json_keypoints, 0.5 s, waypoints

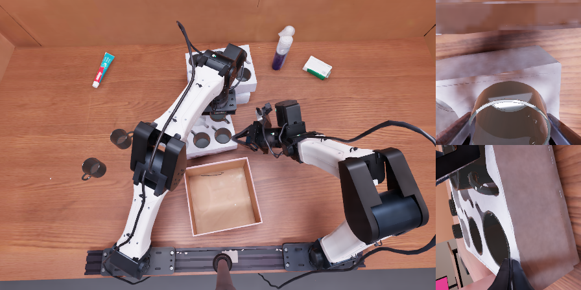R 341 -34 67, 20 83 -52, -10 -51 -85, 0. L 425 22 78, 4 0 -100, 3 -100 0, 50. Camera 64 30 795, 33 -1 -94, -2 -100 0
{"right": {"points": [317.0, -133.1, 129.3, 342.1, -28.5, 75.3, 340.1, -38.8, 58.2]}, "left": {"points": [419.7, 22.2, 198.1, 425.8, -13.3, 78.3, 423.9, 57.2, 78.1]}}

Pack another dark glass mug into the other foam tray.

{"right": {"points": [313.3, -133.1, 122.8, 337.3, -30.1, 65.3, 334.7, -40.7, 48.6]}, "left": {"points": [419.7, 22.2, 198.1, 426.0, -19.0, 78.3, 423.8, 63.0, 78.1]}}
